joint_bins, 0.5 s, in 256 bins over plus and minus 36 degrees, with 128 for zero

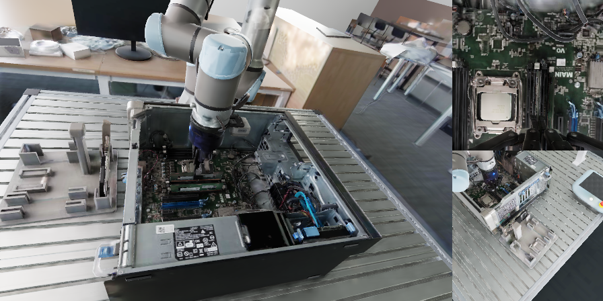R joints 62 -93 134 -132 -91 62, 391 -61 72, 0 0 -100, 100 1 0, 3. Camera 774 -177 505, -70 31 -64, 22 95 22

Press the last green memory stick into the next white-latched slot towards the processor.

127 130 129 125 130 128 0
